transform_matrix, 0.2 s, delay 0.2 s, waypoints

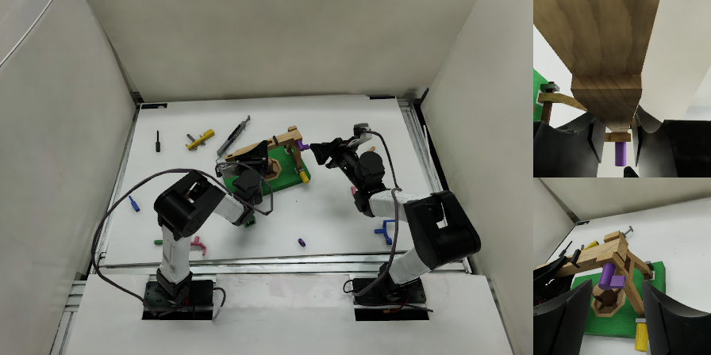R 395 -124 204, 87 50 4, 45 -75 -49, 50. L 422 53 167, 100 3 2, -2 2 100, 24. Camera -191 23 964, 53 2 -85, -1 -100 -3
right matrix: 0.215 0.449 0.867 0.395 -0.440 -0.748 0.496 -0.124 0.872 -0.488 0.036 0.204; gripper: 0.050
left matrix: -0.031 -0.016 0.999 0.422 0.999 0.023 0.031 0.053 -0.024 1.000 0.016 0.167; gripper: 0.024

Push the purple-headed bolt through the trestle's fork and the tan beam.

right matrix: 0.022 0.360 0.933 0.380 -0.056 -0.931 0.361 -0.102 0.998 -0.061 -0.001 0.204
left matrix: -0.037 -0.017 0.999 0.422 0.999 0.021 0.037 0.054 -0.022 1.000 0.016 0.167; gripper: 0.000
